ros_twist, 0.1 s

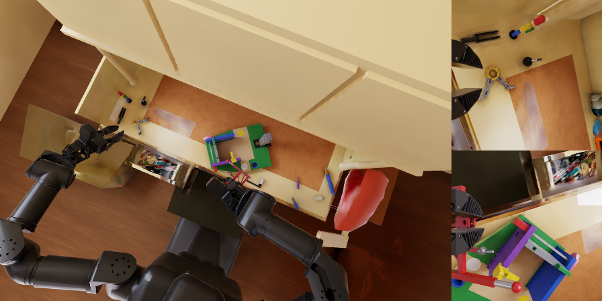R 391 27 138, 25 30 -92, 93 -32 16, 14. L 420 584 104, 68 -19 -70, -32 -95 -5, 27. Camera 413 46 1126, 11 4 -99, 38 -93 0

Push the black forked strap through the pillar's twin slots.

right_twist: {linear: {x: 0.000, y: 0.000, z: 0.000}, angular: {x: 0.00, y: 0.00, z: 0.00}}
right_gripper: {position: 0.000}
left_twist: {linear: {x: -0.012, y: 0.055, z: -0.028}, angular: {x: -0.02, y: 0.01, z: 0.20}}
left_gripper: {position: 0.028}
